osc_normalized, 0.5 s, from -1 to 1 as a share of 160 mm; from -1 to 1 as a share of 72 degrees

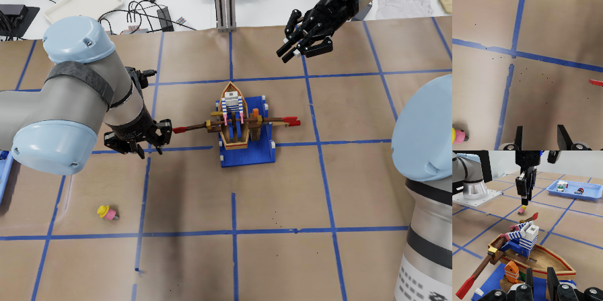R 682 -136 223, -46 78 -43, 86 50 0, 19. L 480 181 151, -5 0 -100, 21 -98 -1, 39. Camera 226 -16 698, 41 4 -91, -2 -100 -5

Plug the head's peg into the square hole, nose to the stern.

[0.000, 0.000, 0.000, 0.000, 0.000, 0.000, 0.56, -0.277, 0.760, -0.201, -0.267, 0.192, 0.189, 0.13]
